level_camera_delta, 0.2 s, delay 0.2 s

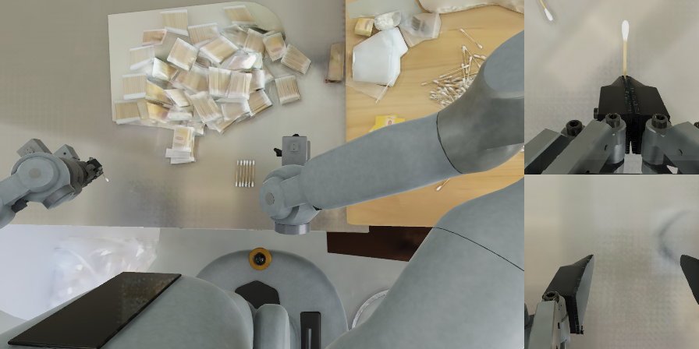R -37 801 191, 2 94 34, 100 0 -6, 61. L -586 818 217, -24 93 28, 76 0 65, 4. Camera 850, -16 96 23, 99 17 0

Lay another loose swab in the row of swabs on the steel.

R561489495502518500501 L565497490500528499498
